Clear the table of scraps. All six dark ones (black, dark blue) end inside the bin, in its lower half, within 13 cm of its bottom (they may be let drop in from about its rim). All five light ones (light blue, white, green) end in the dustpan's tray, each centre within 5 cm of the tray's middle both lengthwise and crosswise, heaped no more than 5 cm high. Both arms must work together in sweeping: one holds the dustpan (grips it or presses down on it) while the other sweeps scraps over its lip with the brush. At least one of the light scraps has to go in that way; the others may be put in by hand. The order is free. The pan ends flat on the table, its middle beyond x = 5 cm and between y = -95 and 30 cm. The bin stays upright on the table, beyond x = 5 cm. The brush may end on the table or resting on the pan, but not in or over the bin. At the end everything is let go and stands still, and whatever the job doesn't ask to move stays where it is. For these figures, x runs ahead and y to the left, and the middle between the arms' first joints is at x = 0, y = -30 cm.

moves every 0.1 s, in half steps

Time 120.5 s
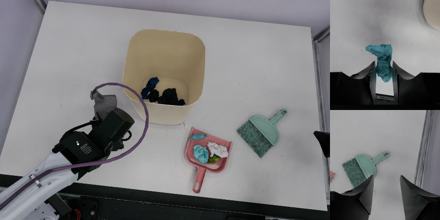C574 R617638277490550586599500511048 L465665278497588547600501504030

L510474506505500495500
L505484505
L503494503
hold
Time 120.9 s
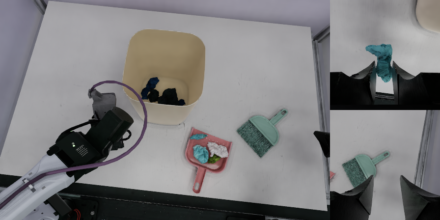C574 R617638277490550586599500511048 L466662278499587549600499504030

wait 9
L499502490502504499500
L498500478501508498500
L503498451503520497500
L505496428503530495500
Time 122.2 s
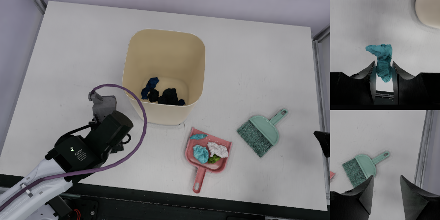C574 R617638277490550586599500511048 L466661275502586550600498500030

L517496419503542495500
L523498419501548498500
L532502427499552502500
L537504432497554505500
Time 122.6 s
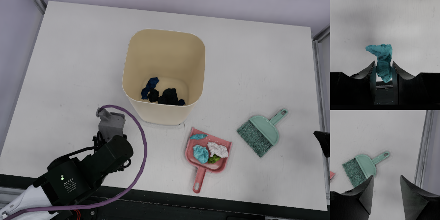C574 R617638277490550586599500511048 L472659264517584551597494478030

L544502442496556507500
L550496449498556507500
L562490460498556507500
L577482470499556504500
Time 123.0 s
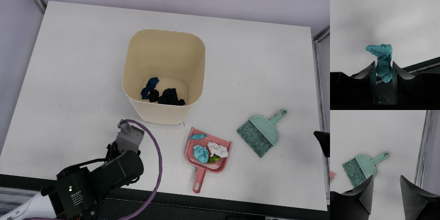C574 R617638277490550586599500511048 L479659256527586543588496453030

L590478481499556504500
L596478486499556504500
L575482492500544500500
L578484497500544500500
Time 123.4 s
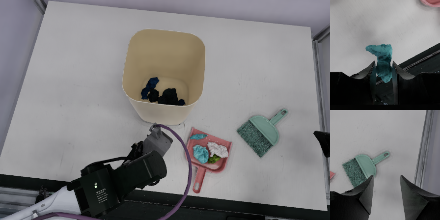C574 R617638277490550586599500511048 L491657254532588535576498434030

L582484498501544498500
L581484500501540498500
L589490500501544498500
L590492502501546498500
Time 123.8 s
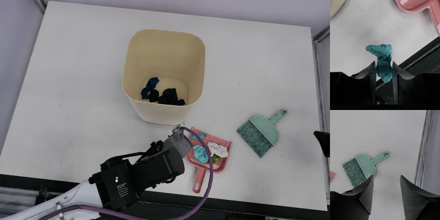C574 R617638277490550586599500511048 L501656255536589528563499423030

L586490503501542496500
L592494503501544496500
L594498503501546496500
L586496503501542496500
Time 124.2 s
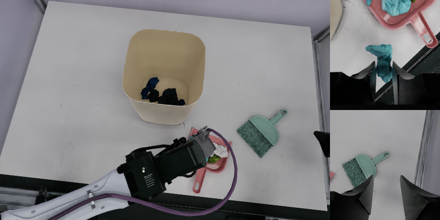C574 R617638277490550586599500511048 L514657256539590521549499413030

L588502503501546496500
L589504500501550496500
L577500499500544494500
L580508496500548494500
